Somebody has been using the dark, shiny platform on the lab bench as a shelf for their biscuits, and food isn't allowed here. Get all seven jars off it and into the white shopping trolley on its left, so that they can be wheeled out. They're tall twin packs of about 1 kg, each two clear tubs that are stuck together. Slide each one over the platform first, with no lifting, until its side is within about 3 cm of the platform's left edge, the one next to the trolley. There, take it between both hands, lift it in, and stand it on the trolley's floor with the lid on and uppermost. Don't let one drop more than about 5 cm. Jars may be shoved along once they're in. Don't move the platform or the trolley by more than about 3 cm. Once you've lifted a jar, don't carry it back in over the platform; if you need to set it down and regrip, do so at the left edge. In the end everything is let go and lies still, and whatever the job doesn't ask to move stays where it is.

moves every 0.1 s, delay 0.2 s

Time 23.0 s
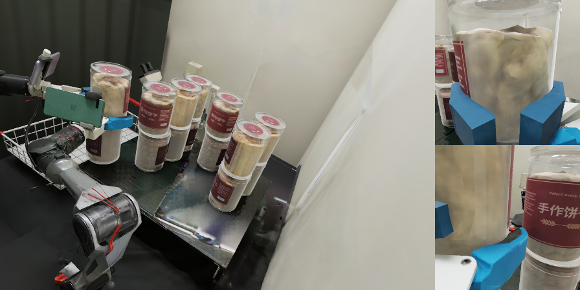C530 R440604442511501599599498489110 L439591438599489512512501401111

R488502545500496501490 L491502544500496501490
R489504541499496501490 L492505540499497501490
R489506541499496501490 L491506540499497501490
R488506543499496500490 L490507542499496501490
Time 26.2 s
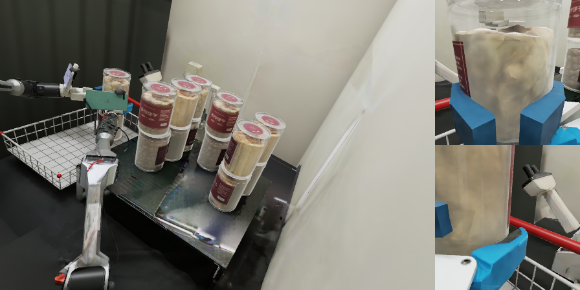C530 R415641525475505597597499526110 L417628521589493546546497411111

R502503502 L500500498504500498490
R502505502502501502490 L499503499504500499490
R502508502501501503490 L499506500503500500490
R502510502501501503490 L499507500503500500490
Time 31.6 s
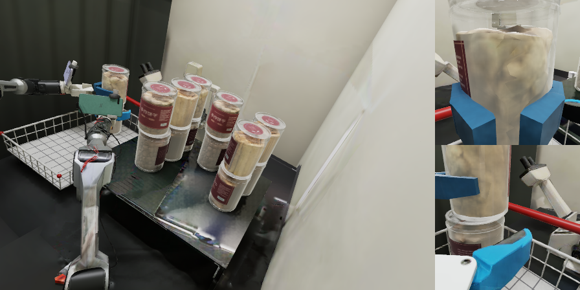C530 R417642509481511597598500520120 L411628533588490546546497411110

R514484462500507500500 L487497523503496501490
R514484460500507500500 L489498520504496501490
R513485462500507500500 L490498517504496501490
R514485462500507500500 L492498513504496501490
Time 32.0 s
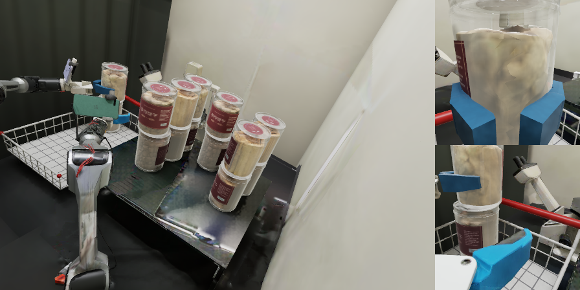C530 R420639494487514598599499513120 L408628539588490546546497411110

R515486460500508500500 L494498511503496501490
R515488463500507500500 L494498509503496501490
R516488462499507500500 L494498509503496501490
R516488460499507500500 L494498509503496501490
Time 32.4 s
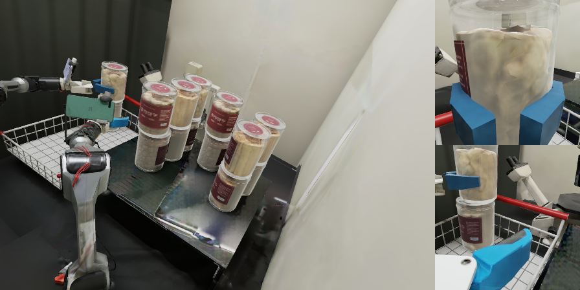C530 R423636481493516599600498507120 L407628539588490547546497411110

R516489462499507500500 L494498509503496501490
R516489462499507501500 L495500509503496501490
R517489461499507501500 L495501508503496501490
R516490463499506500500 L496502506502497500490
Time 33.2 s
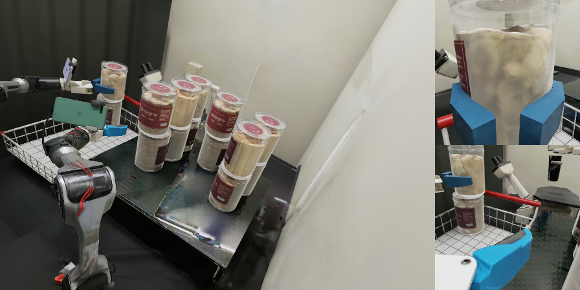C530 R430630458503519598600500497120 L407628541587490548549501413110

R523491463499507502500 L499502503499499500511
R523491465499506503500 L499501502499499500509
R527491467499507503500 L499505499497499500500
R531491468500507503500 L499506496496498501500
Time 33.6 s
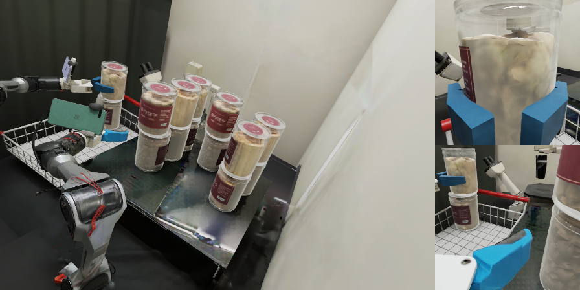C530 R436626444508520598600503491120 L405626542586488550550502414119

R530492472500506503500 L498507495496498501500
R535491477502507501500 L495505489496494501500
R538490480503507500500 L491503484495491502500
R536490484503506500500 L491502483495491502500
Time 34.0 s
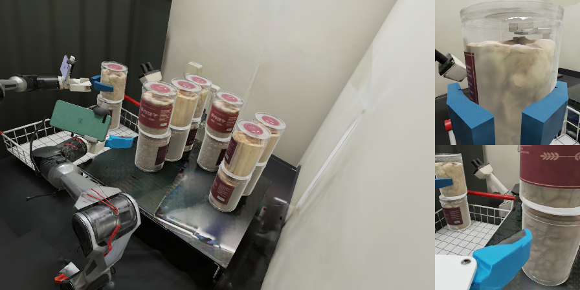C530 R446622436514519597599506485120 L403625540583489555556500417119

R537488490505507498500 L498501472496494503500
R536488495505507496500 L502502465496495503500
R537488498506508495500 L505503462495496503500
R528489499505506496500 L509505470496499502500
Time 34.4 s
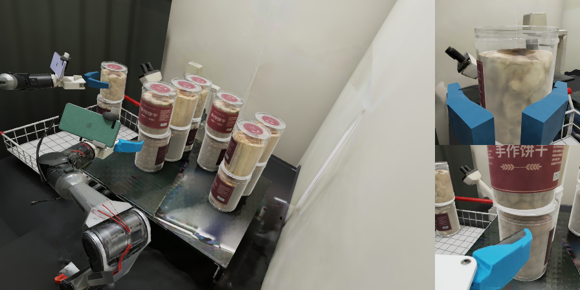C530 R455620433519515597598506480120 L397621535576491565565500424119

R522490500505505496500 L515506473497503502500
R519491501505505496500 L517509475497505502500
R518492501505504496500 L518510476497505502500
R516492501504504497500 L518510477497505502500
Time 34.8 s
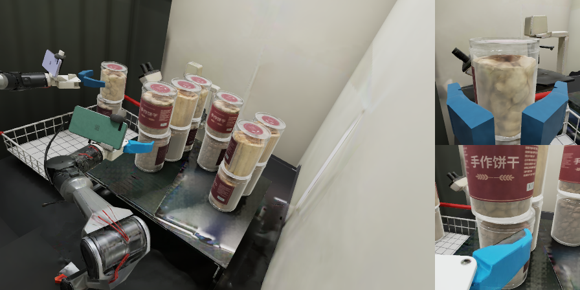C530 R462617433525510596597502475120 L397618528573492568568500427119

R513493501503504497500 L518511479497505502500
R511493501503503498500 L517512482497505502500
R511494501503503498500 L517512483497506502500
R511495501503503498500 L517512483497506502500
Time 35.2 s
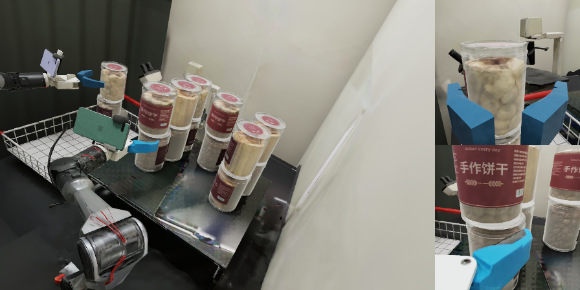C530 R466616433528506596596500472120 L398616523573492568568500427119

R510496501503503498500 L517512482496506502500
R508496501502502498500 L517514483496506502500
R507497501502502498500 L516515486496505502500
R505499501 L516517489496505502500
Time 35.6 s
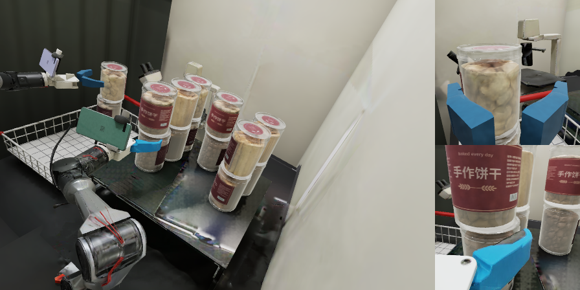C530 R468615434530504595595500470120 L398615521574492567568501426119

R503499501 L515517490497505502500
R503500501 L515516490497505502500
R503500501 L515516491497505502500
R503500500 L513513492497505501500
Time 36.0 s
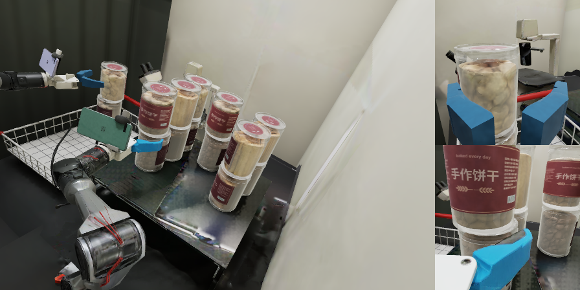C530 R468614434530503595595499470120 L399616520574493567567500426119

R502500500 L509509494498504501500
L505506496
L503504498
L502503500
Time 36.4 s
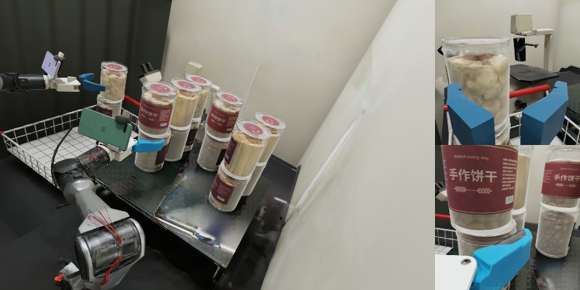C530 R469614434531502595595499469120 L402618518576495564565500424119

hold
hold
hold
hold
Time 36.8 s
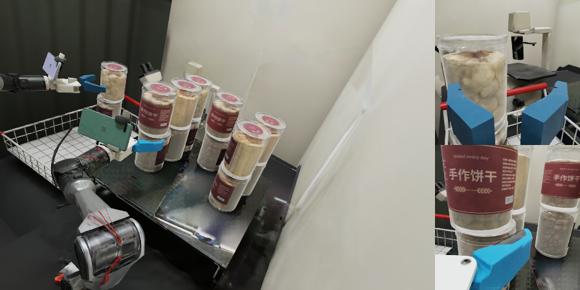C530 R469614434531502595595499469120 L402619518577496564564499423119

hold
R501500505 L502497496
R503499510500502500500 L504496491500501500500
R505498522500503500500 L510493479500504500500
R505496532501503501500 L514488469501506500500
R505495535501502501500 L519484461502509500500
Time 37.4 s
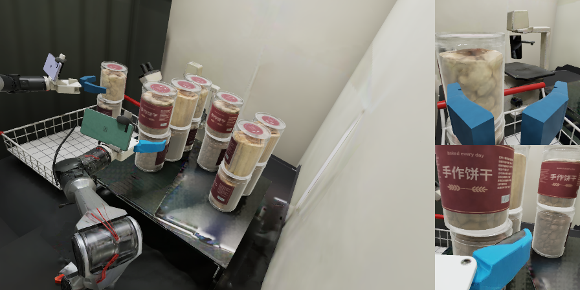C530 R472615436535503594594497465120 L404619516578496563563498422119

R505496534501501501500 L521483458502510500500
R504496529501501501500 L519485462501509500500
R502496522 L518486462501509500500
R500496517 L519486462501509500500
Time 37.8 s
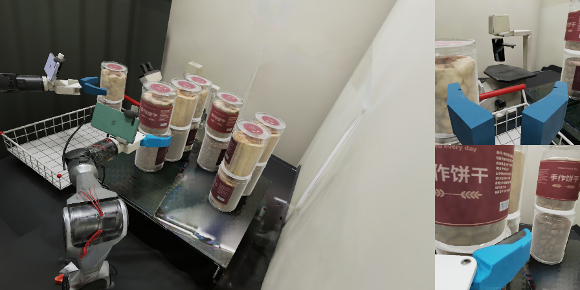C530 R475615447540502592592497460120 L410615504584495555555499416119

R499496513 L518487464501509500500
R497496508 L518486463501509499500
R496496505 L518486462501509499500
R495496503 L517487465502508499500
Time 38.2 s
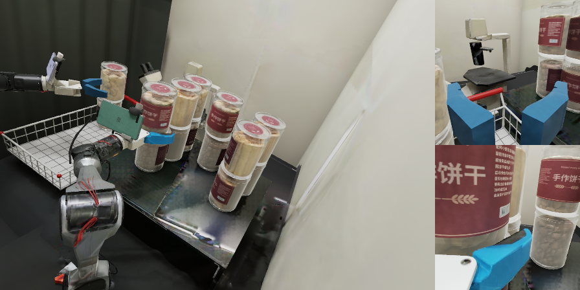C530 R477615451540502591591497460120 L417611491589494544544498410119

R495496503500499501465 L518487464502509499500
R495496503500499501465 L518487463502510499500
R496496502500499501476 L514489469501508499500
R493495503501499502477 L515488467501508498500
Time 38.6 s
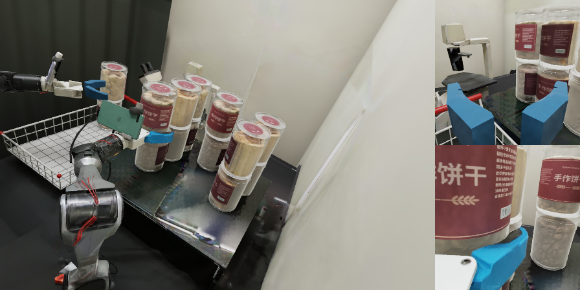C530 R477615451540502591591497460110 L423608481593493536536499407119

R491494504501498502477 L516487465501508498500
R493494504 L512489473501506498500
R485493508502497503490 L512488473501507498500
R477491512503495504490 L513488471501507498500
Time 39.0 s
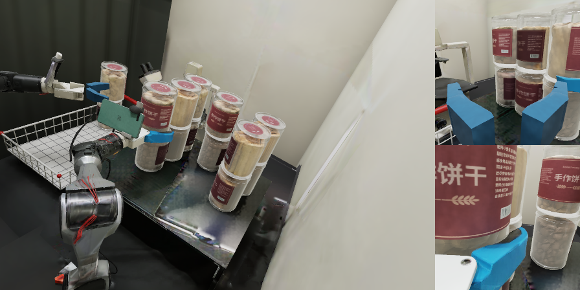C530 R477615452541503591591497459109 L429604470596491526526499403119

R464491518503492503490 L514486467501508498500
R454492522502488503490 L514485466501509497500
R460492517502489503490 L509489476501506498500
R457491518502486503490 L514491486501504498500
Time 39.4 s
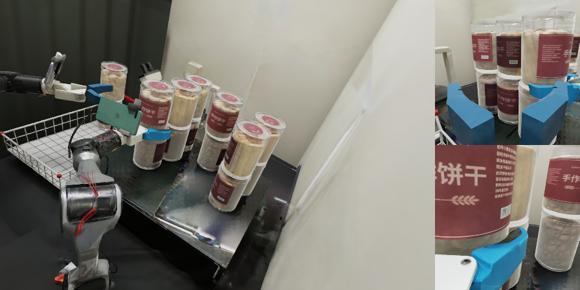C530 R471615456538504593593497462109 L434601460598489516516498401119

R452490519502483502490 L519491493501503498500
R453489518503482502490 L524492501
R455489516502482502490 L526494511
R465489511502486502490 L525496516501498499500
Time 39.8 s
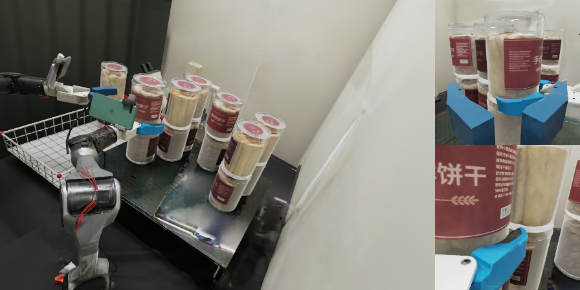C530 R460615462526504597597497475109 L441600455599488509509498400119

R474489507502489502490 L524496516
R482489503503493502490 L522496514
R486490501503495502490 L520495513501497499500
R489490500503496502490 L517495512501497499500
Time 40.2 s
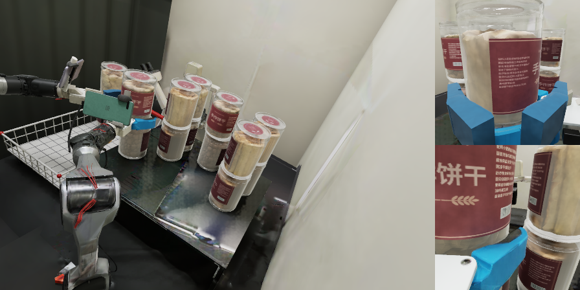C530 R455615464517505598598497483109 L449601457599488508508499400119

R490489499502497502490 L515496512501497499500
R490490499502497502490 L509496511500497499500
R490489499502497501490 L504495508
R491490499502497502490 L501495506
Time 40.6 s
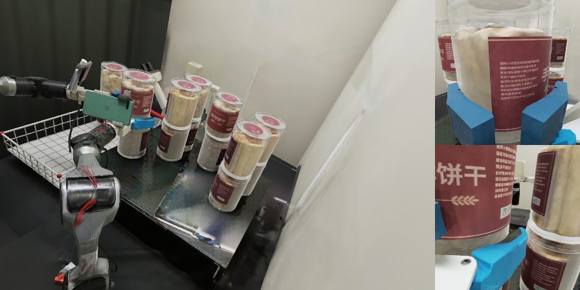C530 R455615464517505598599497484109 L454601459599488509509499400120

R491491499502497502490 L500494505
R492491499502498502490 L500494505501498499465
R494491499502498501490 L500494504501498499465
R494492499 L501495502501499499471
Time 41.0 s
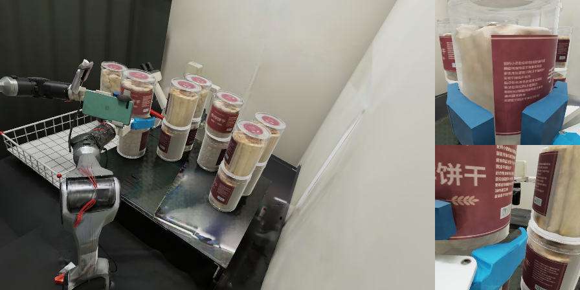C530 R454615464516505599599497484109 L454601460599489510510498401115

R494492499 L501495502501499499471
R496492499 L500495502501499499472
R496488500 L495490502
R496485501 L491486503
R497483502 L488482503
R498482501 L486481502
R500483500503499498490 L488482500
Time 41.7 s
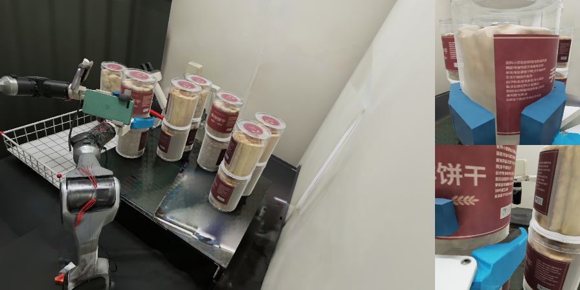C530 R453615465514506599599501486109 L453601461599490511511497401114

R502478501503500497490 L494476500503499498490
R505472502503500497490 L500470502504499498490
R505473501503500496490 L500471501504499497490
R505479499503501496490 L499477500504499497490
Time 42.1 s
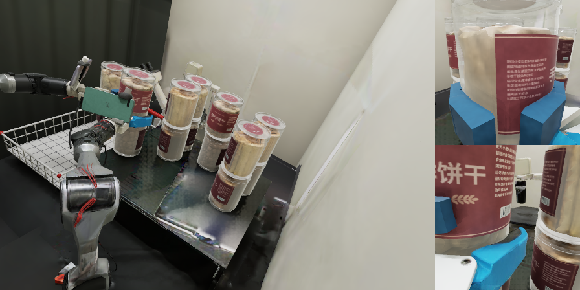C530 R452613466513506599599503487109 L452599462599491512511496401113

R504486498502501496490 L499484498503500497490
R504488497502501496490 L499486498503500498490
R504488497502501496490 L499486498503500498490
R504487498502501496490 L498485498503500497490
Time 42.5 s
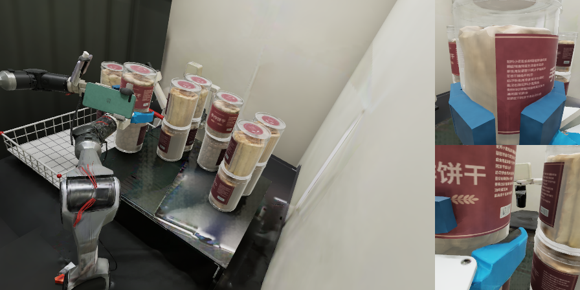C530 R452611467513506599599503487109 L452597463599490512512497401113

R504487498502501496490 L498485498503499497490
R503489498502501496490 L498487498503499498490
R503490497502500496490 L498488498503499498490
R503490497502500496490 L498488497503500498490
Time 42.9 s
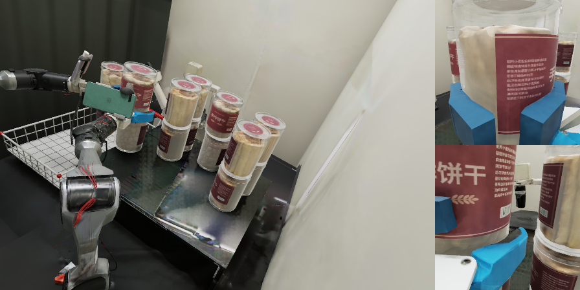C530 R452610467513506599599502487109 L452596463599490512512497401113

R502486501502500496490 L498484500503499498490
R501483504502500496490 L498481504503499498490
R495481515502498497490 L492479516503497498490
R489483525501496497490 L487482525502496499490
R483491535500495498490 L481490535501494500490
